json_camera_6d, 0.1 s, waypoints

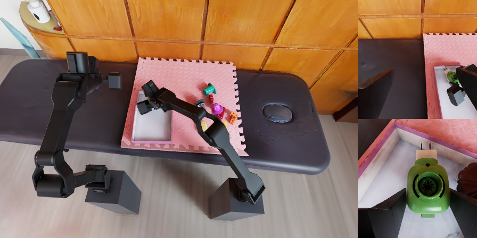R -130 -82 1062, -29 -5 96, 90 -37 25, 48. L -296 -164 789, 3 -37 93, 100 5 -1, 85. Camera 926, 2 -49 -87
{"right": {"position": [-0.130, -0.082, 1.062], "rotation": [-0.341, -0.929, -0.147, 0.896, -0.368, 0.250], "gripper": 0.048}, "left": {"position": [-0.296, -0.164, 0.789], "rotation": [0.042, -0.926, -0.374, 0.999, 0.050, -0.013], "gripper": 0.085}}

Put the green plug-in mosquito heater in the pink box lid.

{"right": {"position": [-0.131, -0.081, 1.065], "rotation": [-0.341, -0.929, -0.147, 0.895, -0.368, 0.251], "gripper": 0.035}, "left": {"position": [-0.296, -0.164, 0.789], "rotation": [0.042, -0.926, -0.374, 0.999, 0.050, -0.013], "gripper": 0.085}}
